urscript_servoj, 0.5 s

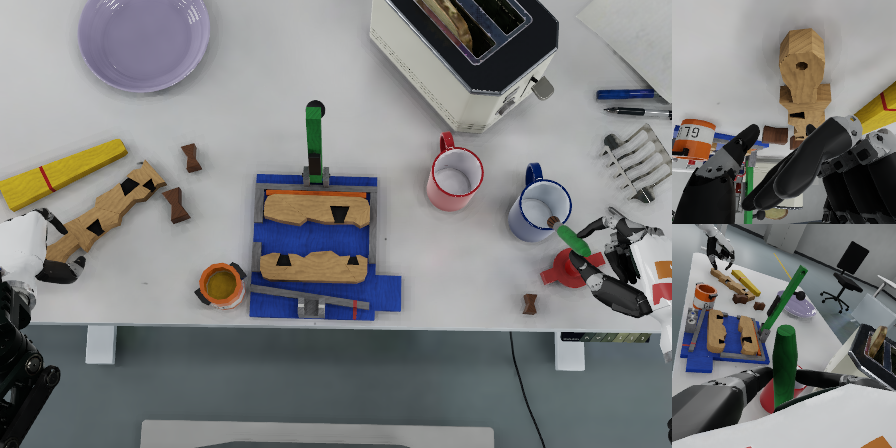R joints -9 -67 60 99 -57 -21 23, 381 -311 243, 40 88 -26, 87 -27 42, 15, tips -49 112 194, -57 151 212, -54 106 159, -75 108 152, -95 111 146. L joints -6 33 -59 -89 108 -4 37, 402 336 52, 34 -56 -76, 83 56 -5, 40, tips 34 105 189, 38 178 197, 42 129 142, 58 138 132, 77 145 123. Camera 166 -37 1260, 22 1 -97, 3 -100 0
servoj([-0.1616, -1.1733, 1.0534, 1.7312, -0.9932, -0.3585, 0.4101]) # right
rq_move(216) # right
set_thumb([-0.049, 0.112, 0.194]) # right
set_index([-0.057, 0.151, 0.212]) # right
set_middle([-0.054, 0.106, 0.159]) # right
set_ring([-0.075, 0.108, 0.152]) # right
set_little([-0.095, 0.111, 0.146]) # right
servoj([-0.1106, 0.5824, -1.0314, -1.5582, 1.8832, -0.0625, 0.6454]) # left
rq_move(156) # left
set_thumb([0.034, 0.105, 0.189]) # left
set_index([0.038, 0.178, 0.197]) # left
set_middle([0.042, 0.129, 0.142]) # left
set_ring([0.058, 0.138, 0.132]) # left
set_little([0.077, 0.145, 0.123]) # left

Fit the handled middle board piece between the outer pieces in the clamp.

servoj([-0.1831, -1.1583, 1.0894, 1.7320, -1.0102, -0.3440, 0.4003]) # right
rq_move(255) # right
set_index([-0.057, 0.150, 0.212]) # right
servoj([-0.1289, 0.5369, -1.0764, -1.5287, 1.9133, -0.1253, 0.7106]) # left
rq_move(159) # left
